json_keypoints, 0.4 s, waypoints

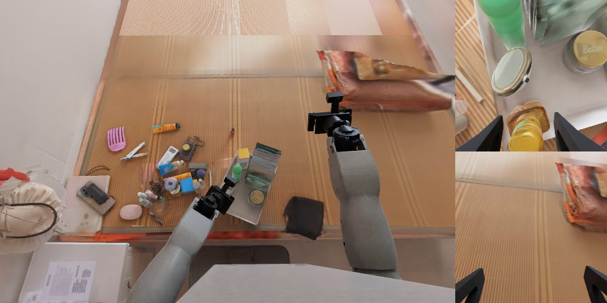R 610 -289 390, 81 -9 -58, 0 -99 15, 89. L 372 70 151, 40 -31 -86, -61 -79 0, 47. Base. Camera 161 61 1077, 40 0 -91, -1 -100 0
{"right": {"points": [513.2, -278.6, 459.2, 610.3, -235.3, 381.2, 610.4, -343.5, 398.0]}, "left": {"points": [324.0, 107.2, 254.3, 351.1, 43.4, 150.7, 392.1, 96.6, 150.4]}, "base": [0.0, 0.0, 0.000]}

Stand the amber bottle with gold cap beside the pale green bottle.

{"right": {"points": [513.3, -278.6, 459.4, 610.3, -235.1, 381.3, 610.4, -343.4, 397.8]}, "left": {"points": [303.2, 124.7, 313.4, 330.8, 60.3, 210.2, 372.3, 114.5, 210.1]}}
